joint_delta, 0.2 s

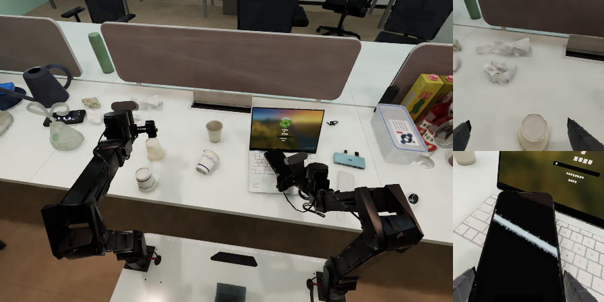R joints 15 89 29 31 -14 -9, 372 -172 61, 75 43 -50, 50 -87 1, 81. L joints 13 69 52 -9 -1 0, 383 399 223, 87 22 -44, 25 -97 0, 86. Camera -195 -12 810, 65 9 -76, 14 -99 0

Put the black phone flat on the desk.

R529499510492531516489 L500500500500500500501
